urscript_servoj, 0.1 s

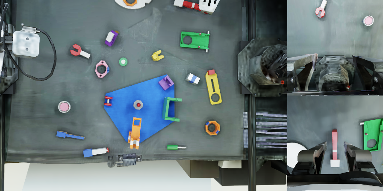R joints -43 3 30 -2 61 -26, 208 -251 71, -2 -8 -100, -97 26 0, 39. L joints -2 -35 31 0 90 -3, -5 290 244, 1 -7 -100, -100 0 -1, 63. Camera -122 0 852, 3 -6 -100, 0 -100 6
servoj([-0.7448, 0.0437, 0.5321, -0.0287, 1.0627, -0.4514]) # right
rq_move(98) # right
servoj([-0.0368, -0.6186, 0.5424, 0.0023, 1.5752, -0.0512]) # left
rq_move(0) # left

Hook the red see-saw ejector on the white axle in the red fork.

servoj([-0.7564, 0.0545, 0.5470, -0.0225, 1.0420, -0.4585]) # right
rq_move(99) # right
